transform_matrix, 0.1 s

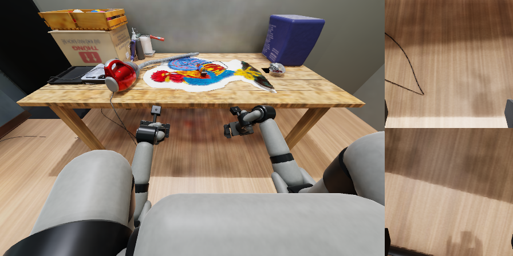R 524 -157 -60, 43 12 -90, 24 -97 -2, 89. L 534 245 -33, 76 13 -64, 0 -98 -20, 89. Base. Camera 66 59 446, 70 0 -71, 0 -100 0
right matrix: 0.872 0.239 0.427 0.524 0.207 -0.971 0.121 -0.157 0.444 -0.017 -0.896 -0.060; gripper: 0.089
left matrix: 0.650 0.003 0.760 0.534 -0.148 -0.980 0.130 0.245 0.746 -0.197 -0.636 -0.033; gripper: 0.089
base: 0.000 0.000 0.000

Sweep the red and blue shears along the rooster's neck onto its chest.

right matrix: 0.876 0.233 0.422 0.524 0.204 -0.973 0.111 -0.154 0.436 -0.011 -0.900 -0.046
left matrix: 0.647 -0.001 0.762 0.536 -0.148 -0.981 0.124 0.243 0.748 -0.193 -0.635 -0.017
